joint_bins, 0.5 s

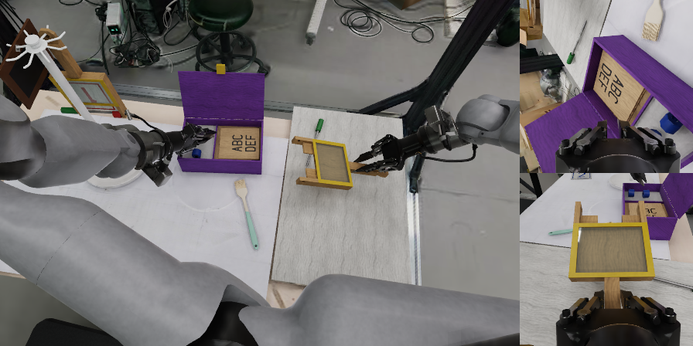R joints 37 57 -107 80 69 16 -45, 465 -9 96, -15 74 -65, 98 19 0, 22. L joints 108 31 -20 -96 15 -12 -32, 498 375 113, 64 -48 -60, -33 54 -78, 15. Camera 6 173 872, 46 7 -88, 15 -99 0

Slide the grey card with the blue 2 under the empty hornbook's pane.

128 128 128 128 128 128 128 0 88 166 161 99 72 116 185 0
